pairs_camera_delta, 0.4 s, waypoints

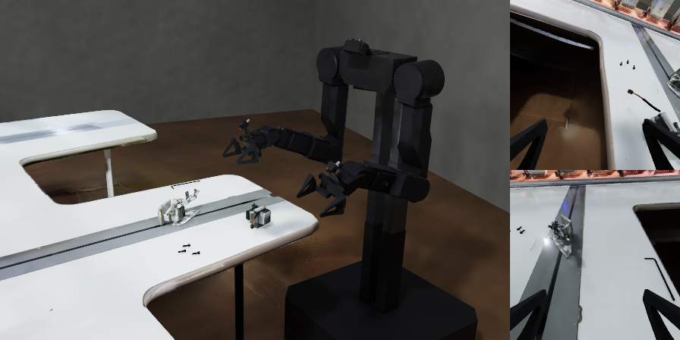R -81 -44 2011, -79 52 -34, -53 -27 81, 99. L 166 100 1655, -78 52 -34, -61 -52 60, 99. Base. Camera 783, 0 -94 -34

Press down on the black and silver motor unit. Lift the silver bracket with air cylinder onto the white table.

R: position x=+0 y=+0 z=+0 rotation rx=-0.1 ry=-0.1 rz=+0.1 | L: rotation rx=-0.1 ry=+0.0 rz=+0.1 grip=+1 | base forward=+19 left=-4 turn_left=+1.2
